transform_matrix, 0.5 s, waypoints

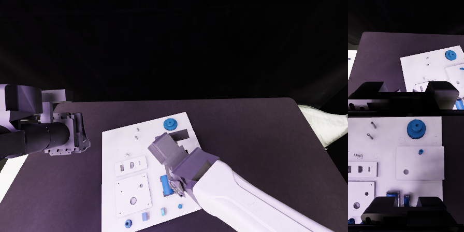R 276 -32 52, 36 9 -93, 21 -98 -2, 12. L 368 250 167, 58 0 -82, -1 -100 -1, 33. Camera 166 -20 565, 58 -2 -81, -7 -100 -3
right matrix: 0.909 0.207 0.362 0.276 0.185 -0.978 0.094 -0.032 0.374 -0.018 -0.927 0.052; gripper: 0.012
left matrix: 0.817 -0.005 0.576 0.368 -0.008 -1.000 0.003 0.250 0.576 -0.007 -0.817 0.167; gripper: 0.033

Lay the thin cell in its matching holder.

right matrix: 0.913 0.200 0.356 0.273 0.181 -0.980 0.088 -0.031 0.366 -0.016 -0.930 0.046; gripper: 0.000
left matrix: 0.818 -0.004 0.576 0.367 -0.008 -1.000 0.005 0.250 0.576 -0.008 -0.818 0.167; gripper: 0.032
